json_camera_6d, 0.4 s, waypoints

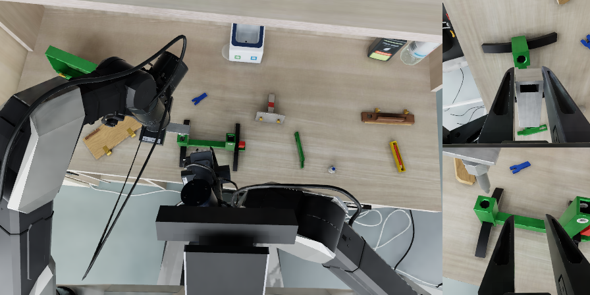R -39 11 727, -10 -76 64, 99 -12 1, 26. L -135 -47 718, 0 17 98, 18 -97 17, 22. Camera 830, 0 -23 -97
{"right": {"position": [-0.039, 0.011, 0.727], "rotation": [-0.075, -0.633, -0.770, 0.992, -0.124, 0.006], "gripper": 0.026}, "left": {"position": [-0.135, -0.047, 0.718], "rotation": [-0.983, -0.180, 0.035, 0.183, -0.968, 0.170], "gripper": 0.022}}

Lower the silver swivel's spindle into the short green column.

{"right": {"position": [-0.042, 0.011, 0.726], "rotation": [-0.077, -0.632, -0.771, 0.992, -0.129, 0.006], "gripper": 0.027}, "left": {"position": [-0.143, -0.042, 0.733], "rotation": [-0.994, -0.106, 0.024, 0.109, -0.966, 0.235], "gripper": 0.000}}
